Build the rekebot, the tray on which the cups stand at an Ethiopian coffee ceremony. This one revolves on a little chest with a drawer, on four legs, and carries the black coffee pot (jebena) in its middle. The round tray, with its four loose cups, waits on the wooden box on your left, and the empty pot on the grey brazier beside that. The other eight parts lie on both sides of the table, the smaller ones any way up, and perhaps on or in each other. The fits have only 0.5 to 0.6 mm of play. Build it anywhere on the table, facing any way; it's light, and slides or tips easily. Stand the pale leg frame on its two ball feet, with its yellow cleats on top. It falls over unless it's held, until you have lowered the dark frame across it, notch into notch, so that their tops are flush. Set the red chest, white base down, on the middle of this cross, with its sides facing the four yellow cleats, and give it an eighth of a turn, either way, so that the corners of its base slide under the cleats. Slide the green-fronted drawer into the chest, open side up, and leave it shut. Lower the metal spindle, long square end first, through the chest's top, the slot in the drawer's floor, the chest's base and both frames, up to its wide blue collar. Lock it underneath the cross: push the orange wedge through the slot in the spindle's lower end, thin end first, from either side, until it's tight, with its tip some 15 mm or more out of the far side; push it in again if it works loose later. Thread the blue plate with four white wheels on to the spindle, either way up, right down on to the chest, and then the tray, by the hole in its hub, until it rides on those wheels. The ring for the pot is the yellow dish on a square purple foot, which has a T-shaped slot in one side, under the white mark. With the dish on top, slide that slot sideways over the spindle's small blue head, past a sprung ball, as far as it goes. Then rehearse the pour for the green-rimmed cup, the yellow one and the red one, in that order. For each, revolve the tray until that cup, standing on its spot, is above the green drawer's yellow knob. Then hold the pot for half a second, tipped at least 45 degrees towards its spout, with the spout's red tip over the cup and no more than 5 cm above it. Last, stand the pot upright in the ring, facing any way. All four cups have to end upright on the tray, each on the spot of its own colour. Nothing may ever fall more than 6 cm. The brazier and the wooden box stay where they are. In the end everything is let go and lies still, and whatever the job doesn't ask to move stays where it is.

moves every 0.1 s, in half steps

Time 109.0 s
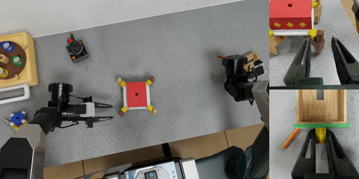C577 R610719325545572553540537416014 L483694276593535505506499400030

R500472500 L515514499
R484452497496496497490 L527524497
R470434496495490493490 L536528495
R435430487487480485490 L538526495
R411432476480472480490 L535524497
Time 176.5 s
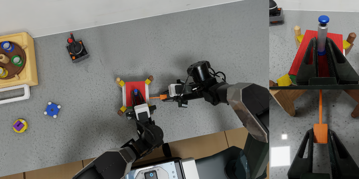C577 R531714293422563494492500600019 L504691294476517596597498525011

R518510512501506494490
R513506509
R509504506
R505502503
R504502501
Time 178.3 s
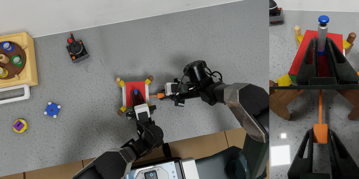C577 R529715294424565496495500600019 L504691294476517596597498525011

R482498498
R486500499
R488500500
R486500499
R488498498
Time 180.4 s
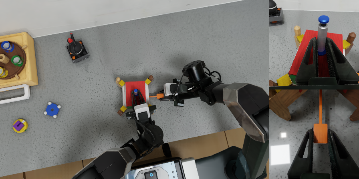C577 R529715294424565495494500600019 L504691294476517596597498525011

R540498504
R532496504
R528496502
R528498502
R524496503
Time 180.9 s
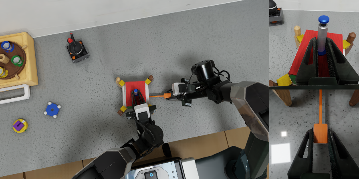C577 R536715294424565496495501600019 L504691294476517596597498525011

R520496502
R514496503
R514498501
R516498501
R518498502
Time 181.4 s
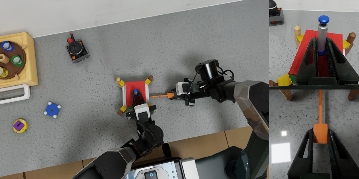C577 R539715295424565496495501600019 L504691294476517596597498525011

R512496500
R506496501
hold
hold
hold
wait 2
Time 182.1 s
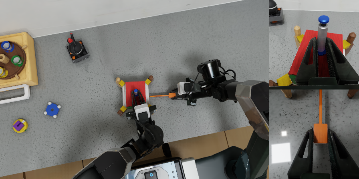C577 R540715295424565496495501600019 L504691294476517596597498525011

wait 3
R498488500
R498478500500500502490
R508466510502496498490
R519462518505494493490
R544484533507484485490
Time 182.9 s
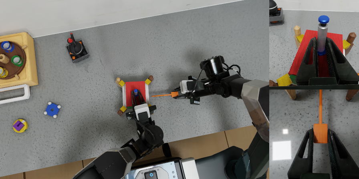C577 R543709295426567492489499599019 L504691294476517596597498525011

R564508539508474479490
R582524541502470480490
R592532530496466481490
R579536522493472486490
R562536516491480492490
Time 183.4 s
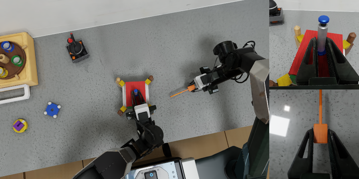C577 R561712301440576476460497592019 L504691294476517596597498525011

R535536507493490496490
R516532503495498497490
R504522499
R502510498
R500504498
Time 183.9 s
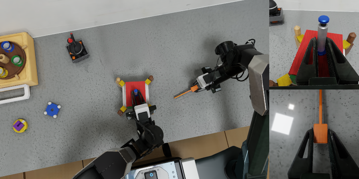C577 R564716302441576473458500591019 L504691294476517596597498525011

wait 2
R500504500
hold
R498506500
R496510499500498500490
R496514497
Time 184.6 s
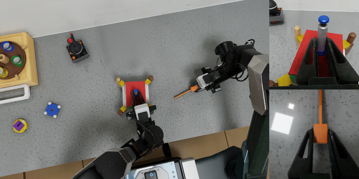C577 R564717302442576473458500591019 L504691294476517596597498525011

R498518498
R498516498
R498512498
R498508498
R498504500
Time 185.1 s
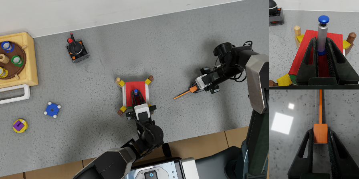C577 R564720302442576472458500591019 L504691294476517596597498525011

hold
hold
R498504498
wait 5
R500502500500498500516
R500502500500498500516
R500500500500500500513
R500494502
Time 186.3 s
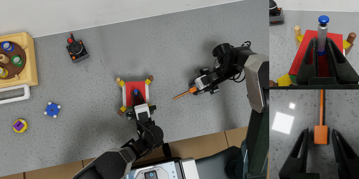C577 R564721302442576471457501590033 L504691294476517596597498525011

R500494502
R500496502
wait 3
R505492503
R511484508
R518470512
R524462515
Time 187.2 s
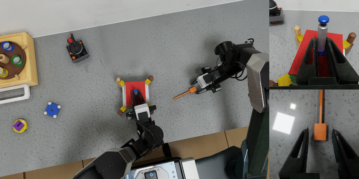C577 R565717302442576470456502590033 L504691294476517596597498525011

R527458516
R529456516
R524466513
R516476509
R509488504
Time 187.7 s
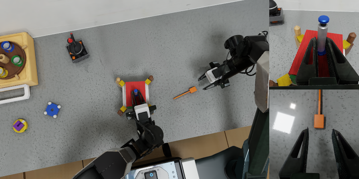C577 R570709305442576471457501590033 L504691294476517596597498525011

R505496503
hold
hold
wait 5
R495510497499500506500
R491522496496502509500
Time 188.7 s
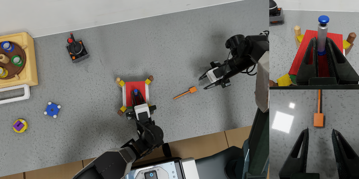C577 R570709305441576472456500590033 L504691294476517596597498525011

R485538491491502515500
R482546488489500516500
R486546489489500514500
R486538489492500511500
R486530489493500507500
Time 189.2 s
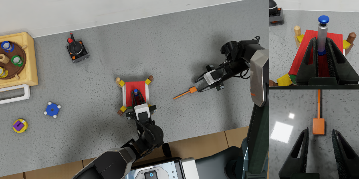C577 R567717304433567468457500590033 L504691294476517596597498525011

R484522491495500507500
R485518493495500505500
R487516491
R487514491
R485512491
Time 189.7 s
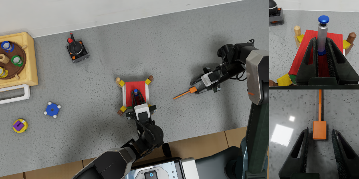C577 R565721303432565467457500590033 L504691294476517596597498525011

R485510493497500504500
R489506494
R493504495
R495502497498500500467
R496502497498500500467
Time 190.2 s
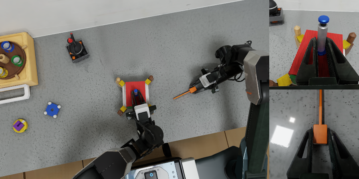C577 R563722302431564467457500590020 L504691294476517596597498525011

R496502499500500500480
R496502499500500500482
R498500500500500500482
R498500498500500500482
hold
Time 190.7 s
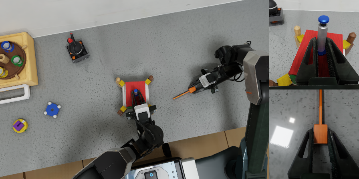C577 R563722302431564467457500590019 L504691294476517596597498525011

hold
hold
hold
R502486502
R503472505
R491456504503504496490
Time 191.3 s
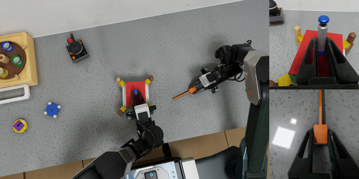C577 R563720301431563466458503591019 L504691294476517596597498525011

R477448502505508495490
R452450497508514491490
R434458495510520490490
R445470491511512494490
R442480486510514500490
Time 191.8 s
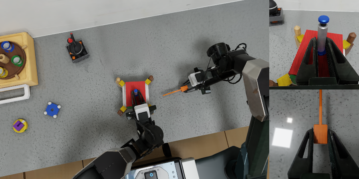C577 R551713301431569479472502596019 L504691294476517596597498525011

R436494485506524501490
R453496482506514501490
R458500475505508505490
R459504482505514507490
R462508478503514507490
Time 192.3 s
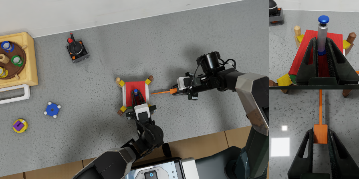C577 R540714298427568492489500599019 L504691294476517596597498525011

R466504477501508506490
R473500482501504504490
R478498487501504504490
R482498490
R484498491502502502490
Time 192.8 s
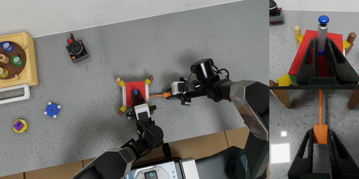C577 R535715295424565495494500600019 L504691294476517596597498525011

R487498493
R489500496500502502490
R488502498
R488504498
R493504496
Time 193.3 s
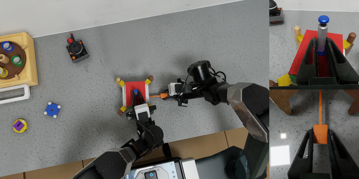C577 R532715294423564496495500600019 L504691294476517596597498525011

hold
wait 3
R497498504
R493496505
R485494503
R482496500
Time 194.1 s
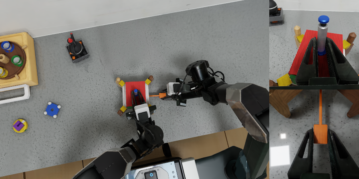C577 R530714294423564496495500600019 L504691294476517596597498525011

R486498499
R488498500
R485498501
R487498502
R487500502
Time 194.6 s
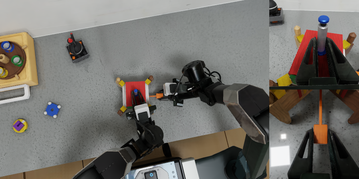C577 R527714294423564496495500600019 L504691294476517596597498525011

R487500502
R487500502
R489500502
R494500501
hold
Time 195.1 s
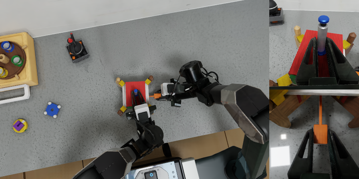C577 R525714294423564496495500600019 L504691294476517596597498525011

hold
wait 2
R496500499500500502490
R490500498499500504490
R482502497500500508490 L500502500
R478504498500500510490
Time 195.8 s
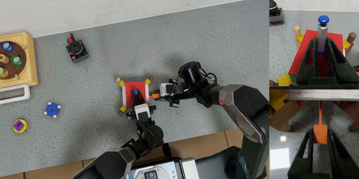C577 R523714294422562497496500600019 L504691294476517596597498525011

R475504501500500508490 L505504497
R477502504 L509506498
R477500504 L511506496
R471498500 L513506496
R473498501 L517506497
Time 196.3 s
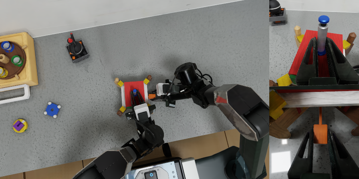C577 R520715294420560496496502600019 L503691294472516595596499528011

R475494501 L519506496498508500490
R485494501503498505490 L517506495498508500490
R494492501505498505490 L515504497498508500490
R500492500505498505490 L513504496498510500490
R500492502 L511504498498508500490
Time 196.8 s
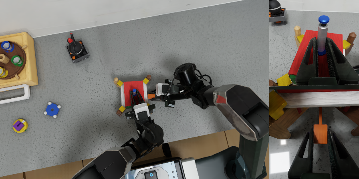C577 R519715294420560497497500600019 L502691294473517595596499528011

R505494503 L511502498500508498490
R512496502 L507502497500506498490
R510496502 L507504497
R506498499 L507502495
R504498499 L505502497
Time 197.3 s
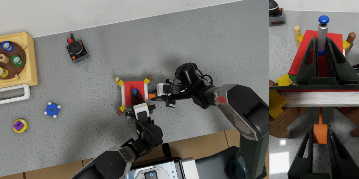C577 R520715294420560497496500600019 L503691295475517595597498526011

R502498498 L505502497
L505502497
L503502496
L503502496
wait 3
R500498500500500500514
R500498502500500500514
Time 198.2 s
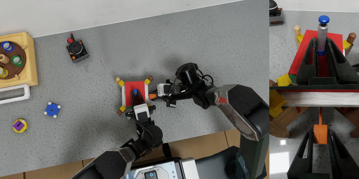C577 R520715294420559497496500600025 L503691294476517596597498525011

R500498502500500500511
hold
hold
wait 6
R508492500 L500500502500500502514
R518484500
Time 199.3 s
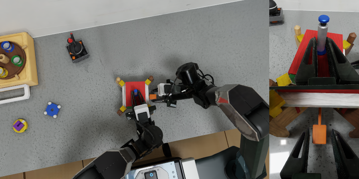C577 R521714294420560496496500600031 L504692294476517596597499524017

R534458503 L501498496500500500510
R546438507502502502500 L499488494
R539410508504508513507 L503480476
R529392506504512519507 L505474462
R517374495503512525514 L487472461497494495507
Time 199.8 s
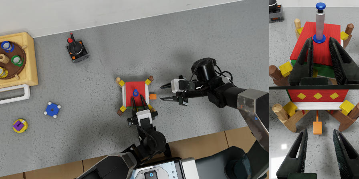C577 R529698294415553499500502600039 L505692288477519595597500524024

R508362491504514529511 L464470466493488493507
R508362481506512530515 L424472481489478492510
R509368473508508530510 L395480494488472489507
R509400475506504524509 L377480492487468491509
R508428479505502517505 L372478485489468492506
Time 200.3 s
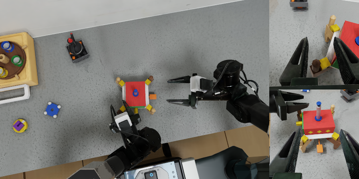C577 R530671290406533507508501600057 L485691282461531587591496542039

R504464489502502509500 L377476474491468492509
R503488495 L378476468493466493507
L386494479493464495510
L393514493493462495507
L398540512491460494510
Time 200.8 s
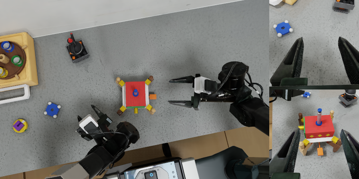C577 R531668289405531508508500600059 L458692276441541569575495566053

L402558523491458492507
L398568523493454493509
L395568518493454493506
L398564508493456493509
L402560503495456493507
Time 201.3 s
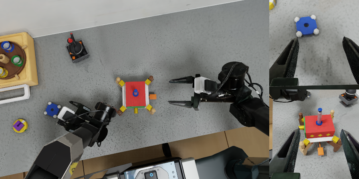C577 R531668289405531508508501600059 L435709278424550541546497589067

L426544502499466496506
L447528502500476498500
L475508505502488498500
L490498508
L496494509
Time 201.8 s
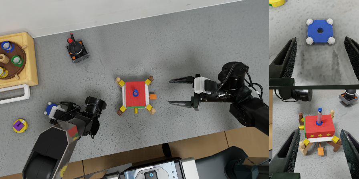C577 R531668289405531508508501600059 L427715278420552530534499594071

L496494507
L496494507
L496494507
L496494507
L499496504
L500496502
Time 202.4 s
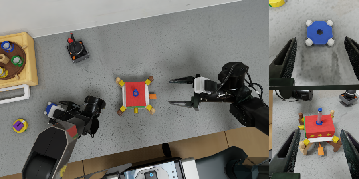C577 R531668289405531508508501600059 L426714278420552529533498594071

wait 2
L493506503498502502500
L489512504
L481522504
L477528502497500504500
L477528502
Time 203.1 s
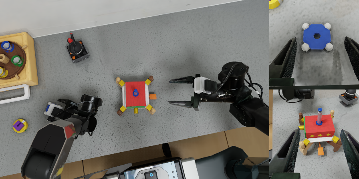C577 R531668289405531508508501600059 L423717281420551531534498594071

L480522500
L482516500
L484514499
L488514500496498501500
L490512498
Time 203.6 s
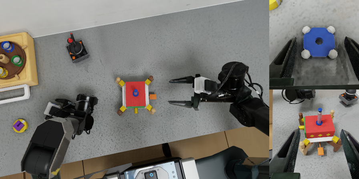C577 R531668289405531508508501600059 L420720281419550529533499594071

L490510500
L489508502
L492508500
L496506499
L499504496498500500460
